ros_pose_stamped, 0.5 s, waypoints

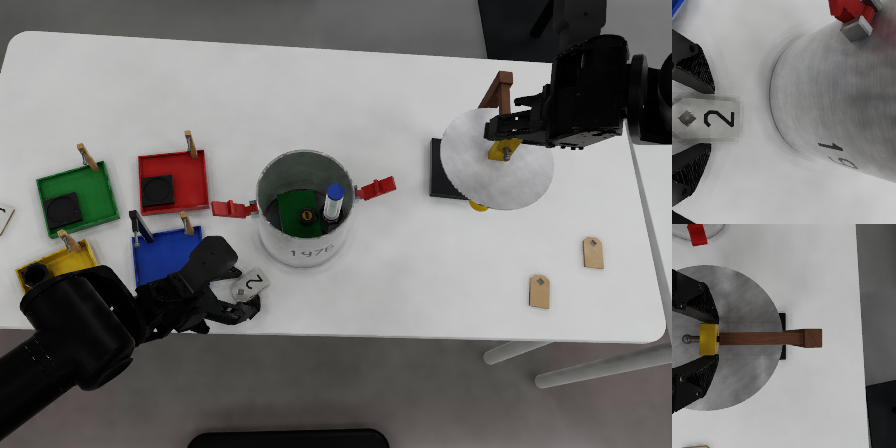R 571 -302 276, 35 -4 -94, -11 -99 0, 30. L 417 92 14, 38 -49 -79, -80 -61 0, 45. Camera 168 21 962, 36 -9 -93, -2 -100 8
right_pose: {position: {x: 0.5712, y: -0.3022, z: 0.2764}, orientation: {x: 0.982, y: -0.057, z: 0.177, w: 0.009}}
right_gripper: {position: 0.0298}
left_pose: {position: {x: 0.4167, y: 0.0921, z: 0.0135}, orientation: {x: 0.847, y: -0.421, z: 0.293, w: 0.143}}
left_gripper: {position: 0.0448}

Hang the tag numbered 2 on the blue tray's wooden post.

right_pose: {position: {x: 0.5660, y: -0.3026, z: 0.2812}, orientation: {x: 0.983, y: -0.057, z: 0.173, w: 0.010}}
right_gripper: {position: 0.0478}
left_pose: {position: {x: 0.4163, y: 0.0922, z: 0.0111}, orientation: {x: 0.847, y: -0.420, z: 0.293, w: 0.144}}
left_gripper: {position: 0.0000}
